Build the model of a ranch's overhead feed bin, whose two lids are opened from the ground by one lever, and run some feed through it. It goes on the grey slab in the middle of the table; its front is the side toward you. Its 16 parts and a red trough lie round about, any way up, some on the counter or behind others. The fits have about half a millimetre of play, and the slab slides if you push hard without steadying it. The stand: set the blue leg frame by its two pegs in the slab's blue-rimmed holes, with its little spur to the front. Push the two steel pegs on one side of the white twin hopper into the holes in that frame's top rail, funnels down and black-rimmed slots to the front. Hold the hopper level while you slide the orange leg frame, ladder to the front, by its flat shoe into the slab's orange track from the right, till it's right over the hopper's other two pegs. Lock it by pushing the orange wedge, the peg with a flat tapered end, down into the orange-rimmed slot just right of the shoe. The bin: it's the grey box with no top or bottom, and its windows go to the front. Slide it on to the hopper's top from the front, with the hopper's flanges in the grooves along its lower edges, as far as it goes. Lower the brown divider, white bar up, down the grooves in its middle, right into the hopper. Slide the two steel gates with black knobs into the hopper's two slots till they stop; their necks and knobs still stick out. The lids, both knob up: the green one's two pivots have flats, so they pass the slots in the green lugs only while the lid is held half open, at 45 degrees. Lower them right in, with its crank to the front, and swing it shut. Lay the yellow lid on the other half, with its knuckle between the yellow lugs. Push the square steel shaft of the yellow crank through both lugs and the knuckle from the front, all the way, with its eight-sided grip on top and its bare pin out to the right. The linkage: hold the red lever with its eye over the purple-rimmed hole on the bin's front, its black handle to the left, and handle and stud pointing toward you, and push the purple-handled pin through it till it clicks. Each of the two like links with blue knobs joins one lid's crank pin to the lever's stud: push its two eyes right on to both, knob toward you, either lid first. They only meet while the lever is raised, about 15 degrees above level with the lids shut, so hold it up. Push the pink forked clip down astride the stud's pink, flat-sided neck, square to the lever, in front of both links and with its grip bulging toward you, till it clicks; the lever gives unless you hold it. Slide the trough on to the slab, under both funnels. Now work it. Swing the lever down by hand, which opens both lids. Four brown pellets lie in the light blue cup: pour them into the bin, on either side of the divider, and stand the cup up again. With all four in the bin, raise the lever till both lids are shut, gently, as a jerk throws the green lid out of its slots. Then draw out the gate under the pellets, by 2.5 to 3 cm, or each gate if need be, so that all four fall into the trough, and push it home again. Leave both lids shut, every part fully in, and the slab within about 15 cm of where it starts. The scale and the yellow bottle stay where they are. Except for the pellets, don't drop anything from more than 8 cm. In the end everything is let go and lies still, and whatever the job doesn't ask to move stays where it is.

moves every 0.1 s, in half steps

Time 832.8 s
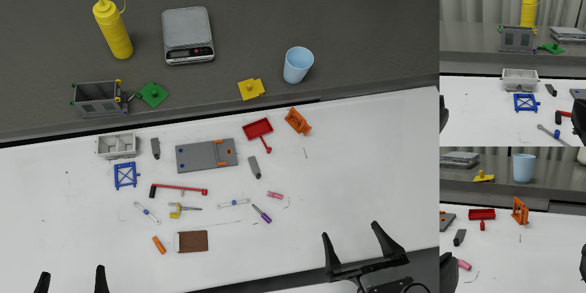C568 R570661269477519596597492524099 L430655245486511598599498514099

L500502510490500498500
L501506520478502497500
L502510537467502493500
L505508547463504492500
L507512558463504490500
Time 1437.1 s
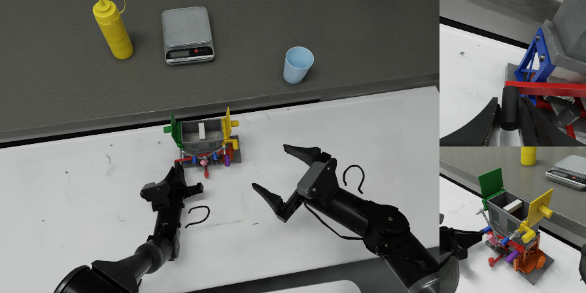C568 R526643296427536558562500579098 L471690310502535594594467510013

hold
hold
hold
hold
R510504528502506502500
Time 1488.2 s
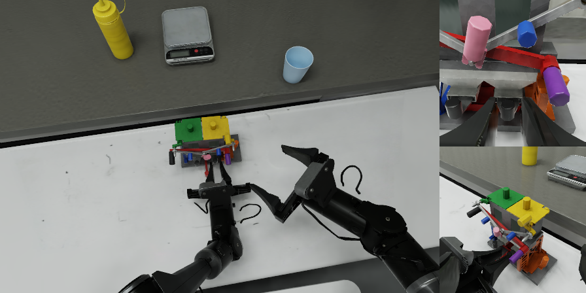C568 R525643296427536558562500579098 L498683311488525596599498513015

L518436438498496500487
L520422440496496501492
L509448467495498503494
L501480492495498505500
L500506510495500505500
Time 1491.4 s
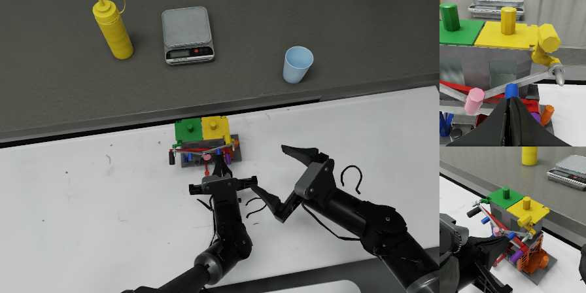C568 R525643296427536558562500579098 L500670311486526595599498515000

L501500506
L499498506
L499498504
hold
hold
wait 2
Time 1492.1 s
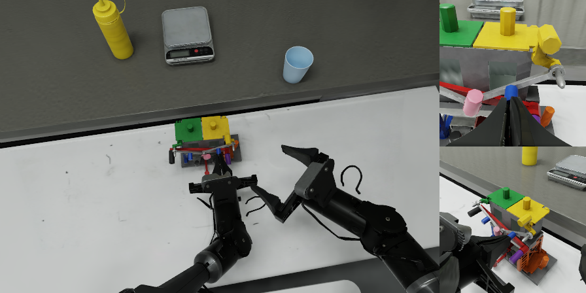C568 R525643296427536558562500579098 L500670312486526595599499515000

L504498488
L506500477
L502500462
L498500449
L476498450
L456498457
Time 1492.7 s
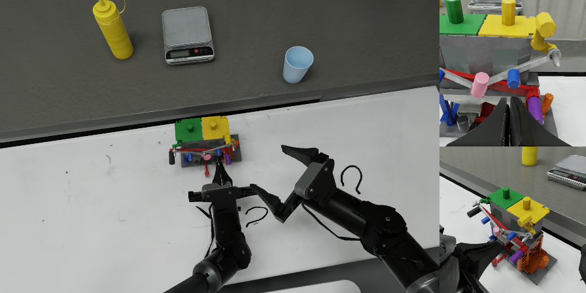C568 R525643296427536558562500579098 L500671307487527595599501514000

L435498465
L427496474
L444496485
L446496495
L448498498
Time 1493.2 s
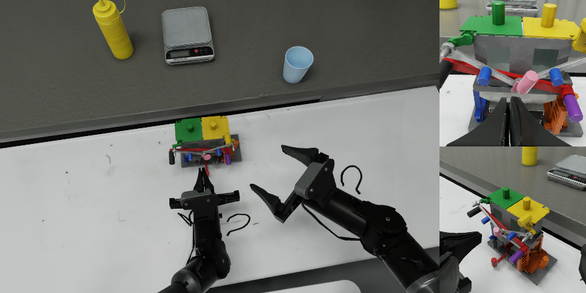C568 R525643296427536558562500579098 L489670303487526596599499514000

L458502497
L465504506
L472504512
L476504510
L482504511
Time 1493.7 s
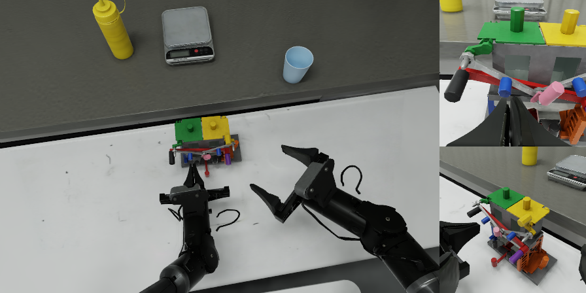C568 R525643296427536558562500579098 L484670305487526596599500514000

L486504510
L489504508
L490502511
L492504511
L494504509
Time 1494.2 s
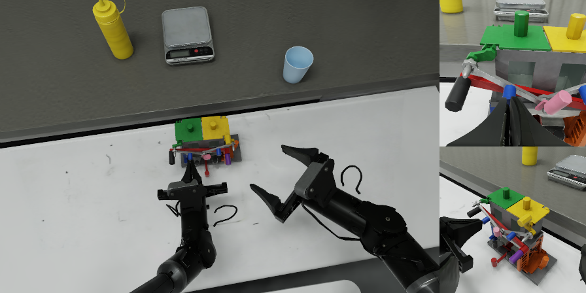C568 R525643296427536558562500579098 L483669308487526596599499514000

L495506507
L493508507
L493508507
L493508505
L495506505
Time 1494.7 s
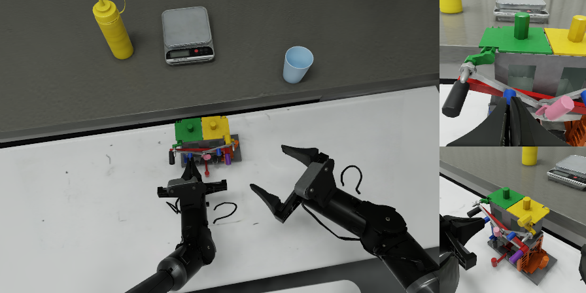C568 R525643296427536558562500579098 L482669309487526596599499514000

L495506503
L494506501
L494508499
L494508499
L494506499
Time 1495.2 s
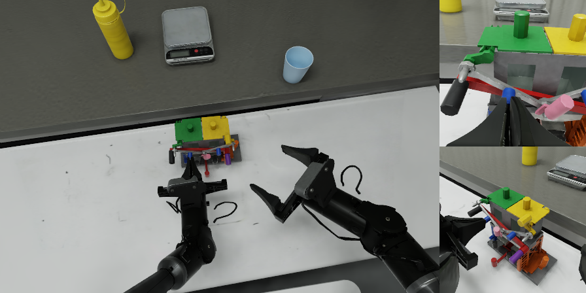C568 R525643296427536558562500579098 L483670309487526596599499514000

L494504499
L494502499
L494500499
L496500499
hold
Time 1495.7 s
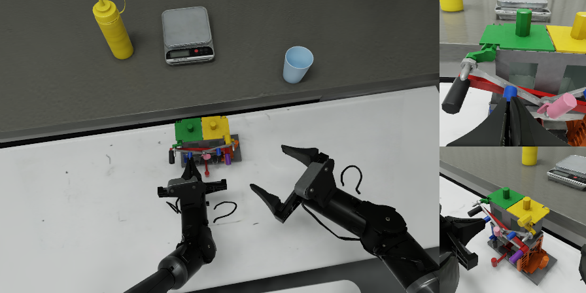C568 R525643296427536558562500579098 L482670309486526595599499515000

hold
L502500486
L506500473500502502500
L507494446500502502540
L514486423500502500540
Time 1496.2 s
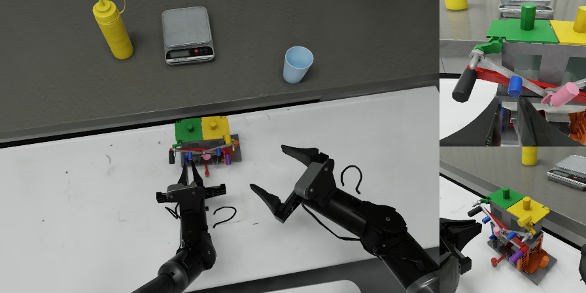C568 R525643296427536558562500579098 L482670305485526595599500515022

L512484437500502500540
L507484442500502500528
L503486446500502500514
L503488444
L504490450
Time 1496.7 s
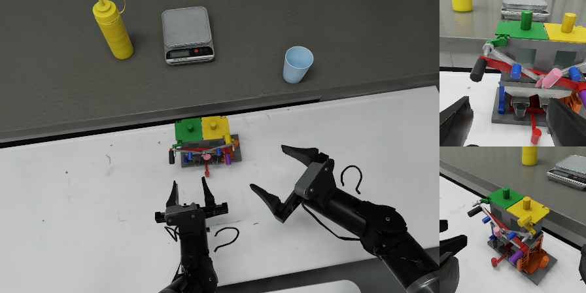C568 R525643296427536558562500579098 L483666294485526596599497516059

L504494462
L503498468
L502500472497502506500
L502502472497504506500
L502502474497504506500
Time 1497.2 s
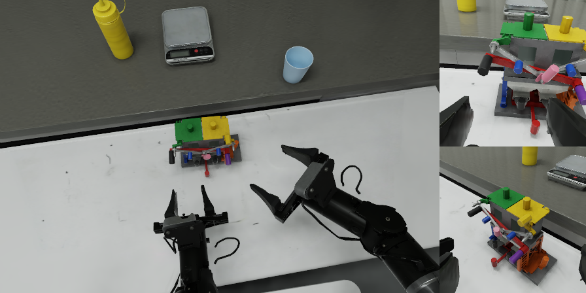C568 R525643296427536558562500579098 L483665289485526595599496517059

L502502474499504506500
L504502476499504506500
L503504480499504506500
L503506484497504506500
L504506488497504506500
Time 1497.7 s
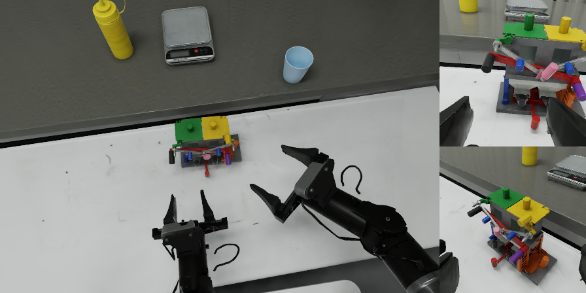C568 R525643296427536558562500579098 L483664286485525595598496517059

L503506492497504508500
L505508493499504508500
L505508493499506508500
L505508495499506506500
L505508497497504506500
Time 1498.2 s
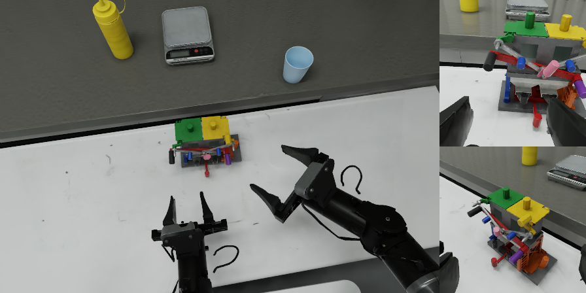C568 R525643296427536558562500579098 L482664285485526595599497516059

L507504497
L506504499
L504502499
hold
hold
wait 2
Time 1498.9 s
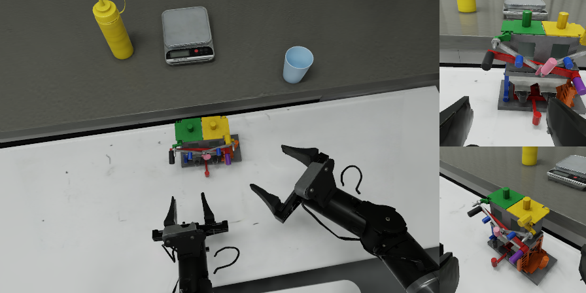C568 R525643296427536558562500579098 L483664285486526595599499515059

hold
hold
hold
hold
hold
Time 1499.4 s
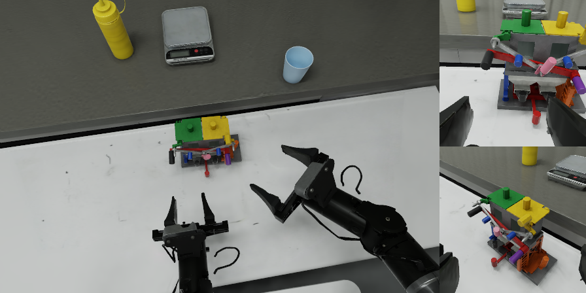C568 R525643296427536558562500579098 L483664285486526595599499515059

hold
hold
hold
hold
hold
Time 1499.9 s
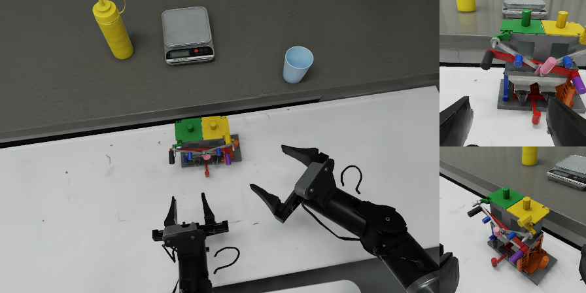C568 R525643296427536558562500579098 L483664285486526595599499515059

done
